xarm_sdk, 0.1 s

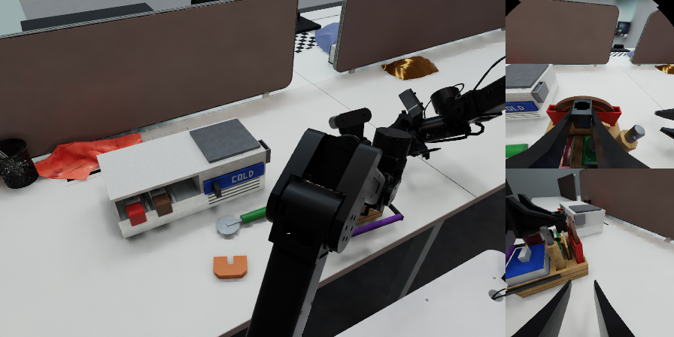R 385 -259 104, 43 86 -28, 89 -45 0, 33. L 385 -98 145, 97 -9 -24, -9 -100 1, 26. Camera -113 349 631, 68 -35 -65, -45 -89 0
right.set_servo_cartesian([384.8, -259.5, 104.1, -179.9, -73.7, 63.0])
right.set_gripper_position(317)
left.set_servo_cartesian([385.0, -97.7, 145.4, 178.4, -76.2, -3.5])
left.set_gripper_position(250)

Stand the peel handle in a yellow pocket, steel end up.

right.set_servo_cartesian([385.0, -259.7, 104.2, -179.9, -73.7, 63.0])
right.set_gripper_position(326)
left.set_servo_cartesian([385.0, -97.7, 143.4, 178.9, -76.2, -3.9])
left.set_gripper_position(630)
